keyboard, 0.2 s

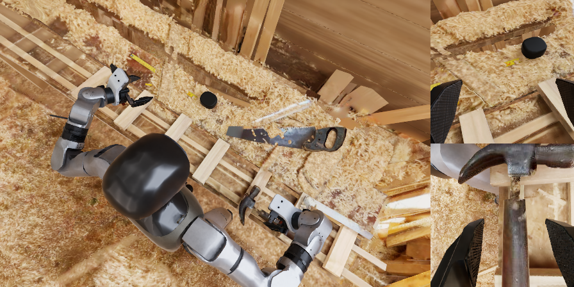R 167 858 19, -53 84 15, 56 21 80, 53. L -234 771 417, 72 50 48, 55 0 -83, 81. Camera 952, 0 96 28, 100 0 0

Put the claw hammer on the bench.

R> x1
